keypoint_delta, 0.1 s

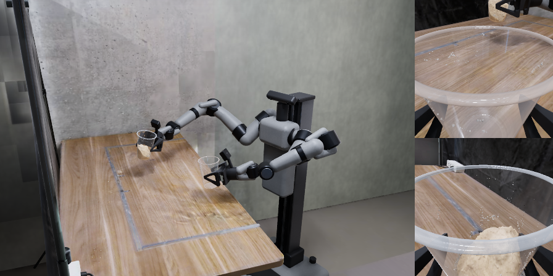R -302 668 1703, -39 11 -91, -90 -22 36, 75. L 11 721 1517, -90 19 39, 39 -2 92, 76. Base. Camera 827, 0 34 94, 100 0 0

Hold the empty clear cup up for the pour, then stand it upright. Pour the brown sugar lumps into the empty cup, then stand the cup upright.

R512499486506506502513498490 L500495500499504497502505505 B500500500
